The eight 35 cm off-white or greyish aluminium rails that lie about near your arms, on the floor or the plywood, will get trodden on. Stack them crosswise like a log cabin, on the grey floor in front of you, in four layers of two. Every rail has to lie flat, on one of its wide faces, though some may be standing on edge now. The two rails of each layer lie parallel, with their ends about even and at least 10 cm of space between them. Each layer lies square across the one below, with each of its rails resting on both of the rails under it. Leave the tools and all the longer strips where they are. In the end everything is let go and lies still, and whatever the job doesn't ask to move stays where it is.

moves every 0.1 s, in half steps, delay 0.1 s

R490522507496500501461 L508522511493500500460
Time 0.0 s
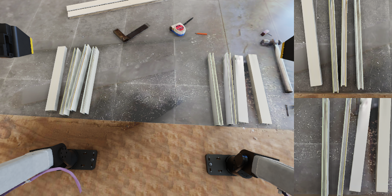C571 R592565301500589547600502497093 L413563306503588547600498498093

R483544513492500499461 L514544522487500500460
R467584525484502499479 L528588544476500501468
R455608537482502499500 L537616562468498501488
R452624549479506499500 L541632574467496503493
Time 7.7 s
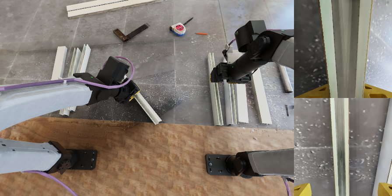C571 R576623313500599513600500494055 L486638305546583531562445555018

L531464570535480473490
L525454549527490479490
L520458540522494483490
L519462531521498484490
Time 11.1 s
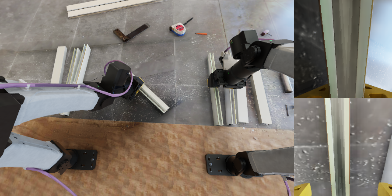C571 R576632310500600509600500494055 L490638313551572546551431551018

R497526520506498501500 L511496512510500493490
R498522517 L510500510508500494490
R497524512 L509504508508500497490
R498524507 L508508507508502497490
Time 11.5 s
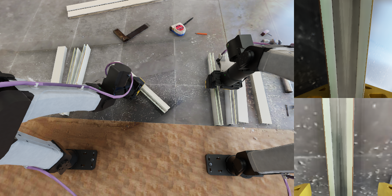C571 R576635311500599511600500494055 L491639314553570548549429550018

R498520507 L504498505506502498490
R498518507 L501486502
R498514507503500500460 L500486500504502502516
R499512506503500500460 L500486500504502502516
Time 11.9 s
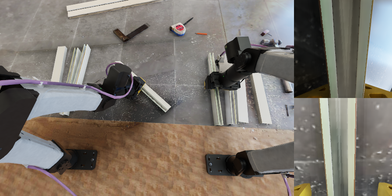C571 R576637312500599512600500494037 L491639315554569548548428550019

R499508506501500502464 L500486500504502502515
R499508506500500500482 L500486500
R499508506500500500483 L501486502
R499508506500500500483 L503484500506502501500
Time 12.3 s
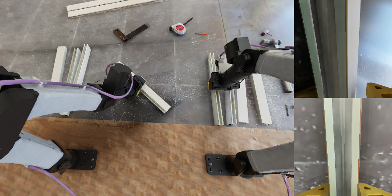C571 R575637312500599512600500494018 L491639315553570548548428551034

R499508506 L503484500506502501500
R499484506 L498484497506502501500
R499458506 L490484490506502501500
R490414513502496496490 L481484482
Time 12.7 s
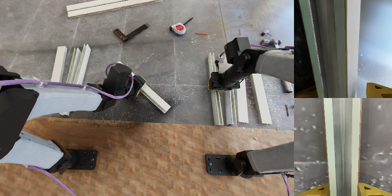C571 R575637311500599511600500494018 L491639314553570549548429551034

R479370521504490492490 L473484475504504499500
R443362544507474477490 L468484471506504498500
R416372554507462460490 L464484469506504498500
R396418559507454447490 L465482467506504498500
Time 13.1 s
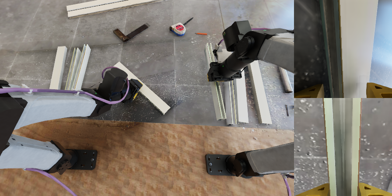C571 R565620320504599517600495508018 L486639308552571548549429551034

R395468560504454439490 L463482468508504497500
R408504560505458434490 L477458483508504497500
R415504570512458430490 L488436494508504497500
R410494584525454433490 L474406512501514504500
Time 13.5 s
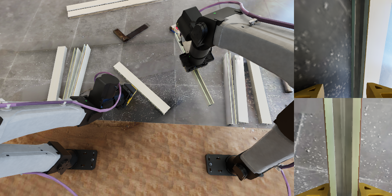C571 R542620329523595523589470535018 L481636304552570550549428550034

R406488592533450437490 L449390522491522514500
R423516584537450439490 L408404535482536529500
R438546577538452441490 L383436524473550543500
R472558562533464455490 L362482504463562553500
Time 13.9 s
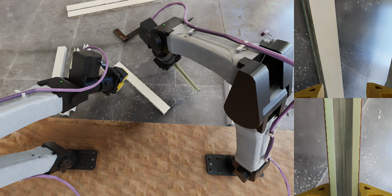C571 R524625339536583542565445552018 L468616317548573549557432546034

R493560553530478467490 L359506490458570557500
R509532541524490479490 L359514484459572559500
R508504540522496489490 L361502485465574557500
R505486534520500493490 L360494494472574556500
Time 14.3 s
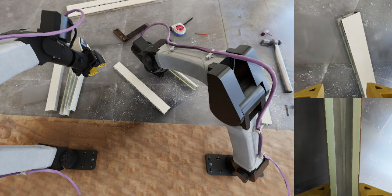C571 R523634342539577551553436555018 L444613325533590527583459537034

R508486527517502492490 L353492502478572557500
R511488522514502492490 L358522502482570559500
R512488519511502492490 L368550502486568558500
R512490519511502492490 L413574488486554544500
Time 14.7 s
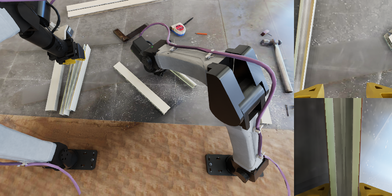C571 R522634343539576553553435554018 L422613331513598518598485511034

R513490517511502492490 L450578488490540530500
R513490517511502492490 L477558487492526516500
R512490516511504492490 L488536494494516509500
R512488516511504492490 L492518503498510504500
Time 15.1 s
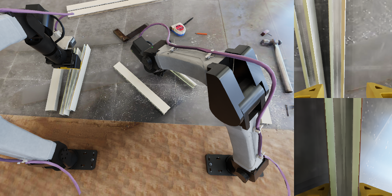C571 R522634343539575553553435554018 L416621329503599512600497497034

R513488517511504492490 L496514501497506502500
R512488516511504492490 L498514497496504501500
R511488517511504492490 L498514494494504499500
R512488516510504493490 L498514494494504499500
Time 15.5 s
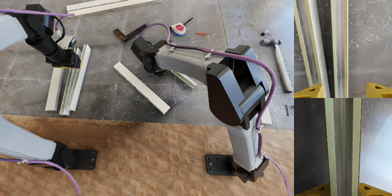C571 R522634343539575553553435554018 L416621330502599514600498496034

R511488517510502493490 L498514494494504499500
R511488517510502493490 L500514493494502499500
R511488517510504493490 L500514493494502499500
R511488517511504494490 L500514493494502499500
R511488517511504494490 L500514493494502499500
R511488517510504493490 L500514493494502499500
R511488517510504493490 L500516493494502499500
R512488516510504493490 L500514493494502499500
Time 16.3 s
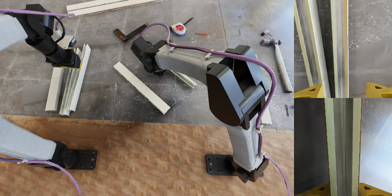C571 R522634343539575553553435554018 L416621330502599514600499495034

R512488516510502493490 L500512493494502499500
R511488517510504493490 L500508493
R511488517510504493490 L500508493
R511488517511504494490 L498508494
R511488517510504493490 L500508493
R511488517510504493490 L500508493
R511488517510504493490 L500508493
R511488517510504493490 L500508493
R511488517510504493490 L500508493
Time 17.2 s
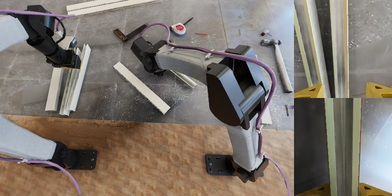C571 R522634343539575553552434554018 L416622330502599513600499495034

R509490516511502494490 L501508494
R507490515509502496490 L501506494
R504492512507502500490 L501504494
R503494510 L500500497
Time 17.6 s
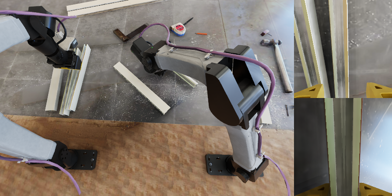C571 R523633344542572555551431552018 L416623330502599512600498494034

R502494509
R500494510
R500496510
R499500516506500501490 L496510495
R499506521507498500490 L494518495496498498500
R497510525509498498490 L494528495
R493514528510498497490 L494534499
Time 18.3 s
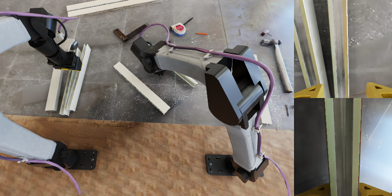C571 R523634345542572556550430551018 L415625329502600510600498494034

R495514524509498498490 L496538501
R496510521507498500490 L498536504
R498508514 L499534508
R498512511 L497530510
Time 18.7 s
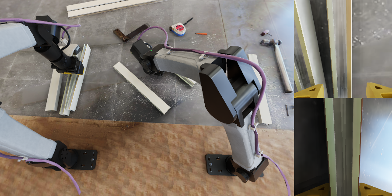C571 R522636347542570558549429550018 L415631327502600507600498495034

R500516510 L498528511506500501493
R500520507 L497528510506500501493
R501508504 L497526510504500499493
R501496502 L499524508
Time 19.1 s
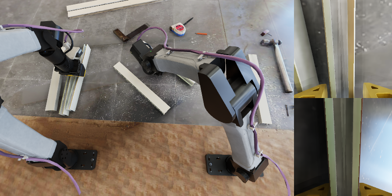C571 R522636348542569559548428549018 L415636328503600508600498494026

R502496503498500501517 L499516508503500500474
R502496503498500501517 L499510506503500500475
R501496502498500501515 L498504504503500500483
R501496502 L498504504503500500482
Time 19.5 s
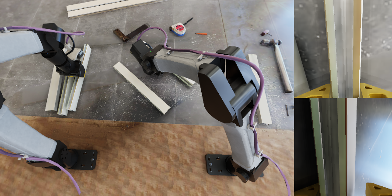C571 R522636348542569559548428549034 L415637328502600509600498494018

R501496502 L498504504503500500482
R501496502 L501504504
R496496495 L501504504
R492496489 L501504504
R484496479 L498504504
R480496470 L498504504
R470496457 L498504504
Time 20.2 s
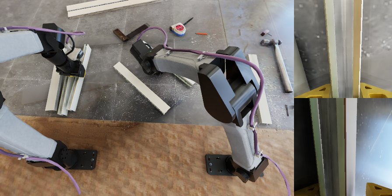C571 R521636347542569559549428549034 L415637328502600509600498494018

R466496448 L501504504
R468494444 L501504504
R472494443 L501504504
R488470458 L498476504
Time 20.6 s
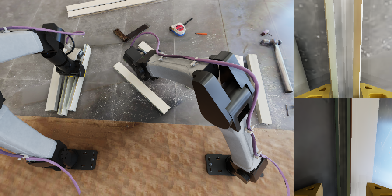C571 R515637340541569560549428550034 L415637328502600509600498494018

R499444473 L498450504
R537408479495516506500 L517402509505506506490
R564374479490526513500 L536356518507512512490
R605372466484540525511 L583356530512526529490
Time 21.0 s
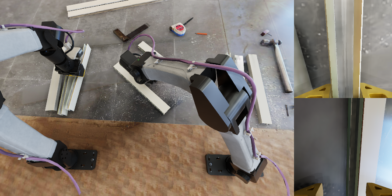C571 R516632336544570556548429551034 L416631330501600507600500492018

R638384457477552535511 L624374531515536539490
R664418445470558540506 L648420523515540546490
R671456427463558541500 L648452523516538551490
R663482416460556543500 L635476533520532553490
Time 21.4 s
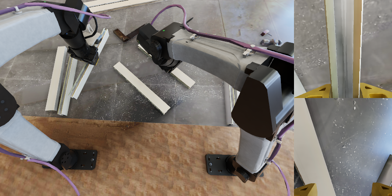C571 R543616333544582536574444537044 L445617336484597520590523462018

R649486414462554549500 L630490542524530555490
R643480416467552553500 L631488546531530554490
R637474419472552556500 L632478551539532551490
R632474419478550557500 L628488553544534547490
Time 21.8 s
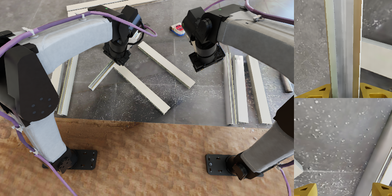C571 R567614326535592515591462519044 L468620341469589533573545448018

R627478419479546559500 L621502553544534544490
R607510423482542559500 L577524545537526535490
R591538428485538559500 L542534541533516523490
R539562445490522550500 L511510534527506512490
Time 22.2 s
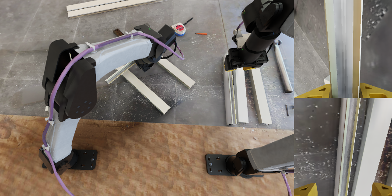C571 R592615317516599500598484491044 L485628344462578549553562442018

R497566470498510540500 L499490531523500507490
R471542495506500528500 L499480526520498503490
R465522507509496521500 L497482520515498503490
R472510506508498517500 L497484515512498503490
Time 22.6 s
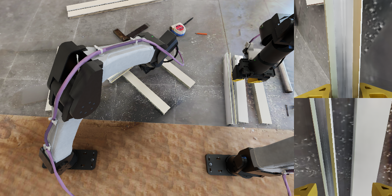C571 R596622313506600497599494484044 L486629346462575554551566445018

R474508499504498515500 L495484514512498503490
R475508494501498514500 L495486514511496504490
R476508491501496514500 L494484512510496503490
R477506493500498513500 L495484514511496502490
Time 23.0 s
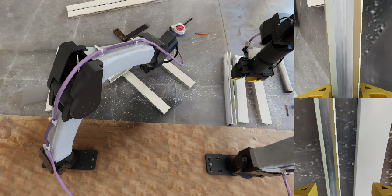C571 R596622314505600499599495484044 L485629346461575554551566445018

R476508491500498513500 L497484512510496503490
R477506493500498513500 L497484512511496502490
R477506493500498513500 L497482512511496502490
R477506493500498513500 L497484512510496503490
R477506493500498513500 L497484512510496503490
R477506493500498513500 L497482512510498503490
R480506490500498513500 L497482512510498503490
R485504494500498510500 L497482512511496502490
R490498497502498506500 L497482512511496502490
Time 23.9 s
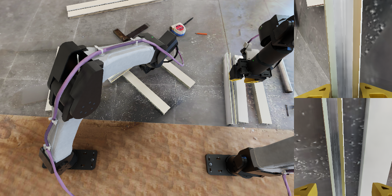C571 R594623313500600498599499485044 L485629346461575554551566445018

R496496501 L497482512511496502490
R497496500 L497482512511496502490
R497496500 L497482512511496502490
R497496500 L497482512511496502490
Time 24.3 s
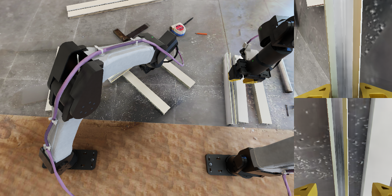C571 R593623313500600498599500485044 L485629346461575554551566445018

R497496500 L497482512510496503490
R497494500 L497482512510496503490
R499494498 L497484512510498503490
R498494501 L498484511508498501490
R499494498 L498486511508498501490
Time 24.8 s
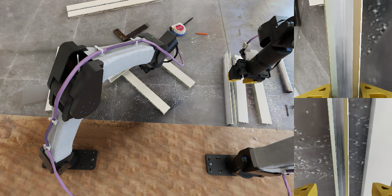C571 R593624313499600498599500485044 L485629347461574555550567445018

R496506501503498500500 L506488511510496500490
R493518500503496500500 L510492513513496500490
R493528500 L514498515513494500490
R495530504 L519500515514494499490
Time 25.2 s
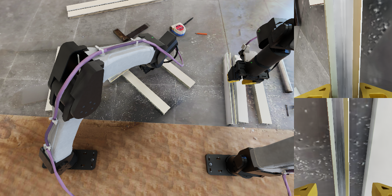C571 R593626312499600498599501485044 L485630347459573555549568446018

R496534508 L519498515516494498490
R496536508 L516500511513496497490
R498540507 L513504507510496497490
R496542505 L510508507508498497490
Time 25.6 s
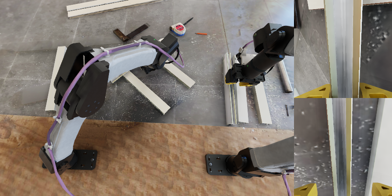C571 R593630312500600500599500486044 L486631348459571557550570449018

R496540505 L509512506508498497490
R496538505 L510516503506498498490
R496536505 L510508503506498498490
R497534502 L510500503
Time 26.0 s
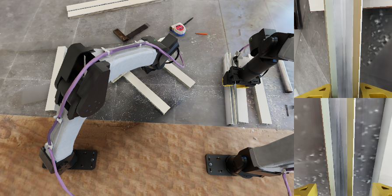C571 R593635312500600500599500486044 L486631349458570558550571450018

R497526502498498501460 L511500502505498496516
R496518501498498501460 L510500503505498496516
R497512502498498501477 L510500503505498496515
R498512501497498500483 L511500502
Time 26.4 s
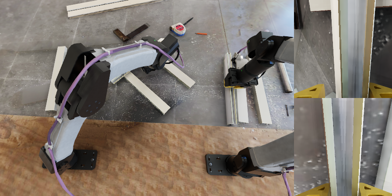C571 R592637312499600500599501486018 L486631349458570558549571450033

R497512500497498500483 L511500502
R497512500497498500483 L510500503505498496500
R497512500 L511500502505498496500
R497512500 L514500495
R497512500 L519500488
R497512500 L526500478
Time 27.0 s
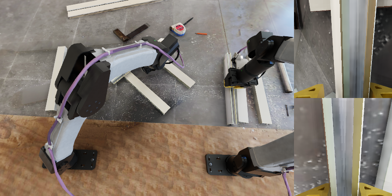C571 R592637312499600500599501486018 L486631348458570558550571450033

R497512500 L530500467
R497486500 L531500459
R497460500 L530500454
R480414503499504506490 L527500449
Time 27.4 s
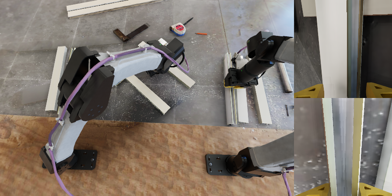C571 R592636312499600500599501486018 L492631344461570560551570450033

R462370503501510512490 L523498447501494502500
R414368505506524528490 L512470463501494502500
R370380498509536541490 L500442477502494503500
R336420489510546553490 L460406488496484495500
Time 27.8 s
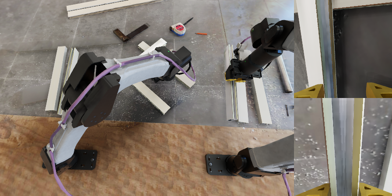C571 R583623316491600504598509482018 L496631337460571559550570449033

R321450493511552557490 L423378488492476489500
R320470499515556559490 L374384480481464479527
R321476513522558559490 L339392477479454469527
R323472532531560557490 L319424467472448463514
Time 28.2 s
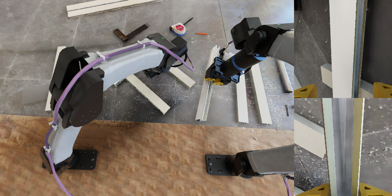C571 R552623310468594510586533461018 L477617337457578546564562454060

R322462547539562558490 L320456456468450461500
R327470557545562559490 L335476452468452459500
R334480563549564558490 L343478449469456456500
R385494567544554547490 L349472454474458452500
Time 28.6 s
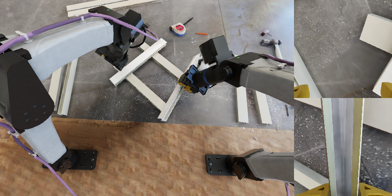C571 R526629308454584528568554450018 L446614333462590521584543468060

R430500573539546538490 L352466454477460450500
R470488576532536529490 L355468455480464450500
R490478566526526518490 L358472452478466449500
R496474548517518512490 L374502453481470449500
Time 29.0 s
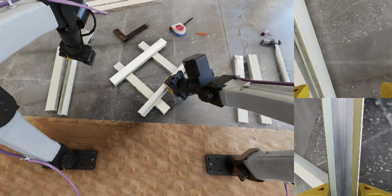C571 R520632312451576541556564448018 L420612330476597507596524488060

R499474538514514509490 L390528455484472447500
R498478534513512507490 L446548468492484456500
R500480533512510506490 L493566480493494465500
R500480530512510506490 L526554498499504476500
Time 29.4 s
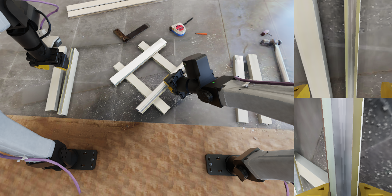C571 R519631314450575543554566448018 L402618323493600497600507504060

R502482529512508506490 L530532507501506482500
R502480529514508505490 L523508510505504486500
R502480529512508503490 L519500508504502489500
R502480529511508504490 L516500505503502490500
